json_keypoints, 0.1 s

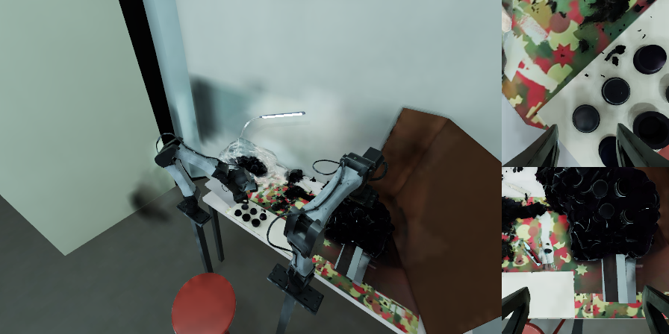R 279 -351 326, 49 1 -87, 1 -100 -1, 98. L 199 102 91, 45 -20 -87, -64 -75 -16, 50. Camera -382 -388 881, 63 49 -61, 62 -79 0
{"right": {"points": [219.6, -352.3, 430.0, 278.3, -291.6, 326.3, 279.2, -409.8, 325.0]}, "left": {"points": [145.6, 125.9, 196.0, 176.7, 76.0, 85.7, 221.4, 128.8, 96.7]}}

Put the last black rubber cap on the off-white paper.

{"right": {"points": [219.5, -352.3, 430.1, 278.3, -291.5, 326.5, 279.2, -409.7, 325.1]}, "left": {"points": [149.5, 189.8, 239.7, 179.9, 150.9, 124.7, 214.8, 211.4, 135.2]}}
